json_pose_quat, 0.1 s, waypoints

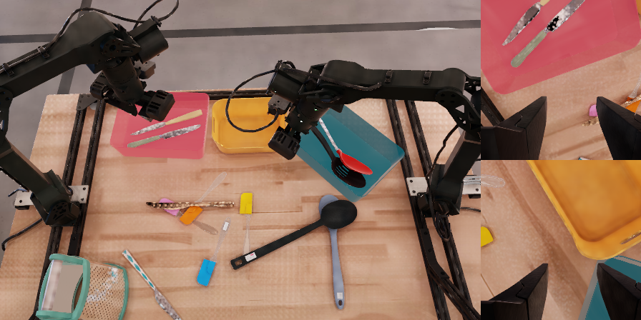R 153 -99 137, 10 28 -95, 86 -50 -6, 35. L 178 239 207, 0 -2 -100, -42 -91 2, 36. Camera -291 3 902, 45 1 -90, -2 -100 -2
{"right": {"position": [0.153, -0.099, 0.137], "rotation": [0.098, -0.859, -0.489, -0.115], "gripper": 0.035}, "left": {"position": [0.178, 0.239, 0.207], "rotation": [0.011, 0.977, -0.215, 0.002], "gripper": 0.036}}

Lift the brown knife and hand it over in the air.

{"right": {"position": [0.118, -0.067, 0.138], "rotation": [0.120, -0.818, -0.549, -0.124]}, "left": {"position": [0.162, 0.218, 0.212], "rotation": [0.024, 0.998, -0.061, -0.010], "gripper": 0.037}}
